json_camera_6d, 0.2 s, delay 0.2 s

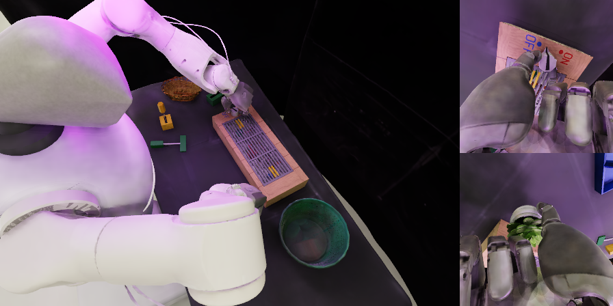R 49 180 860, 6 60 79, -88 40 -24, 59, tips -56 -61 201, -53 -134 201, -26 -77 97, -6 -79 92, 12 -86 83. L 20 -167 1053, -18 18 97, 98 4 17, 27, tips -46 79 194, -45 117 195, -27 81 94, -5 83 90, 13 89 80. Camera 891, 0 -53 -85
{"right": {"position": [0.049, 0.180, 0.860], "rotation": [0.467, 0.687, -0.556, -0.882, 0.403, -0.243], "gripper": 0.059, "thumb": [-0.056, -0.061, 0.201], "index": [-0.053, -0.134, 0.201], "middle": [-0.026, -0.077, 0.097], "ring": [-0.006, -0.079, 0.092], "little": [0.012, -0.086, 0.083]}, "left": {"position": [0.020, -0.167, 1.053], "rotation": [0.012, -0.983, 0.181, 0.984, 0.044, 0.171], "gripper": 0.027, "thumb": [-0.046, 0.079, 0.194], "index": [-0.045, 0.117, 0.195], "middle": [-0.027, 0.081, 0.094], "ring": [-0.005, 0.083, 0.090], "little": [0.013, 0.089, 0.080]}}

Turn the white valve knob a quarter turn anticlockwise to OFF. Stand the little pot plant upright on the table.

{"right": {"position": [0.048, 0.241, 0.867], "rotation": [0.436, 0.701, -0.564, -0.898, 0.377, -0.226], "gripper": 0.016, "thumb": [-0.056, -0.061, 0.201], "index": [-0.053, -0.134, 0.201], "middle": [-0.026, -0.077, 0.097], "ring": [-0.006, -0.079, 0.092], "little": [0.012, -0.086, 0.083]}, "left": {"position": [0.021, -0.169, 1.052], "rotation": [-0.319, -0.937, 0.144, 0.900, -0.252, 0.355], "gripper": 0.025, "thumb": [-0.046, 0.079, 0.194], "index": [-0.045, 0.117, 0.195], "middle": [-0.027, 0.081, 0.094], "ring": [-0.005, 0.083, 0.090], "little": [0.013, 0.089, 0.080]}}
